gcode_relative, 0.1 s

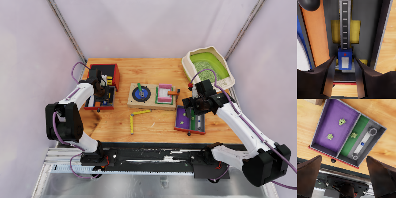R 220 -228 136, 38 12 -92, 31 -95 0, 86. L 327 313 75, 36 3 -93, 4 -100 -1, 36. Camera -115 11 854, 50 2 -86, 2 -100 -2

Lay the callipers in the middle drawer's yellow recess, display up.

T1 G91 G1 X0.0 Y0.0 Z0.0 A0.0 B0.0 C0.0 S86.9
T2 G91 G1 X0.1 Y0.0 Z2.8 A-0.1 B0.1 C0.0 S36.5
